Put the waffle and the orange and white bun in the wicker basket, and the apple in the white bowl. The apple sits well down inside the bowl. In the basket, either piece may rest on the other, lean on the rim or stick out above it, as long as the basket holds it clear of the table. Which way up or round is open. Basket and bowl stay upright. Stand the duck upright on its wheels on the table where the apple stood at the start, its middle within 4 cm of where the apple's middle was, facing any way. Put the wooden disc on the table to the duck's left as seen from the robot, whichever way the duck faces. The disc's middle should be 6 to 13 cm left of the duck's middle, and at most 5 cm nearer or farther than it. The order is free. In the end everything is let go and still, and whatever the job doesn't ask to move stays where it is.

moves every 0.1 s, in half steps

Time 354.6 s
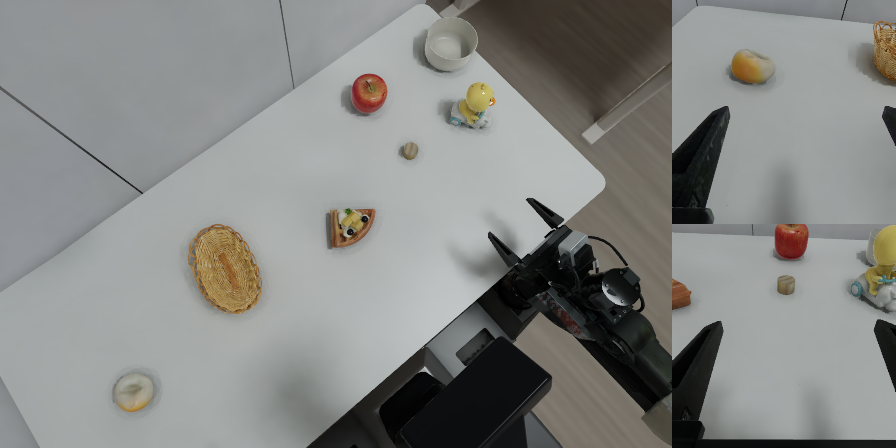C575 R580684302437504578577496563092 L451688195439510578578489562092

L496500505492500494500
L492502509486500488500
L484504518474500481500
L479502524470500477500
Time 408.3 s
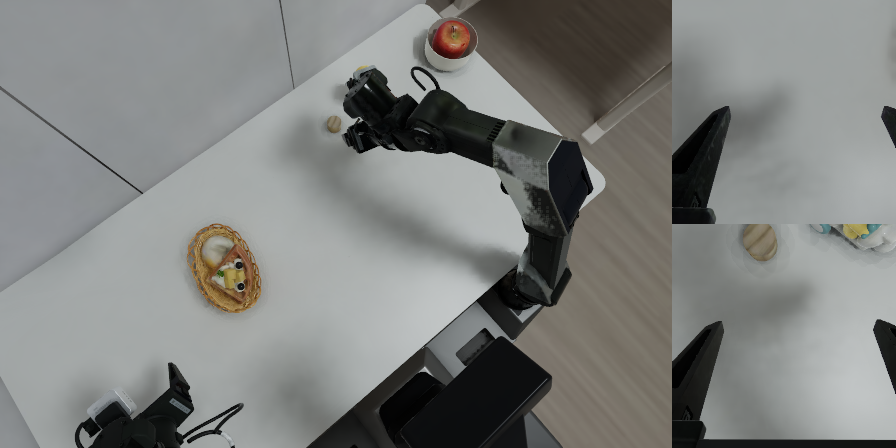C575 R517688348477584549590500543091 L427682230452570552574500567091

hold
hold
hold
hold
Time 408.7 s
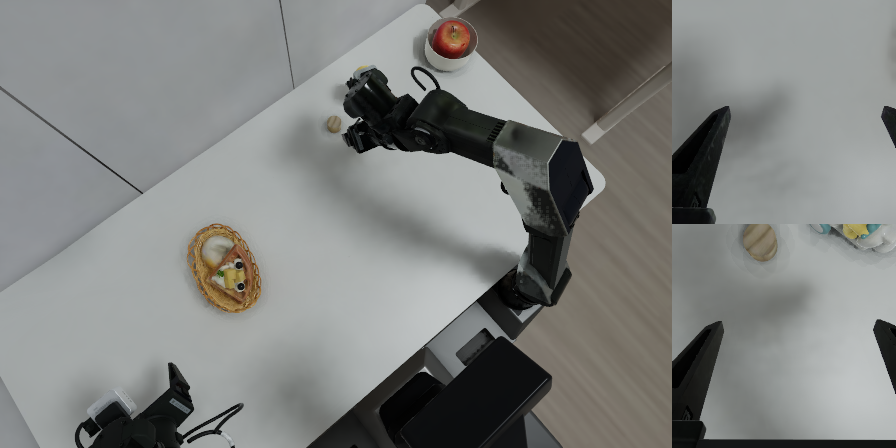C575 R517688348477584549590500543091 L427682230452570552574500567091

hold
hold
hold
hold
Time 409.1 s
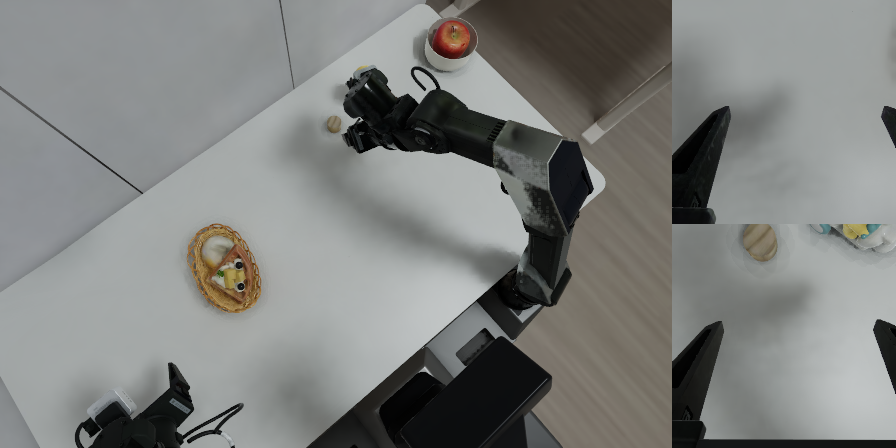C575 R517688348477584549590500543091 L427682230452570552574500567091

done
